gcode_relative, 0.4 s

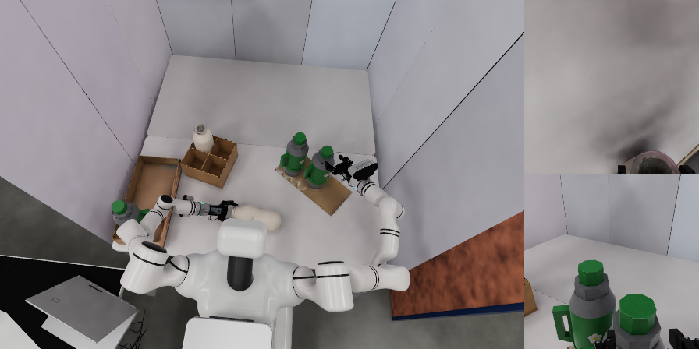R 511 -308 283, 76 46 -45, 52 -86 0, 62. L 341 92 40, 21 -77 -60, 87 -13 48, 63. Camera -128 -49 1354, 46 2 -89, 9 -100 2

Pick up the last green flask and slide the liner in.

T1 G91 G1 X0.0 Y0.0 Z0.0 A0.0 B0.0 C0.0 S63.2
T2 G91 G1 X-1.4 Y2.3 Z4.1 A0.0 B0.0 C0.0 S63.2
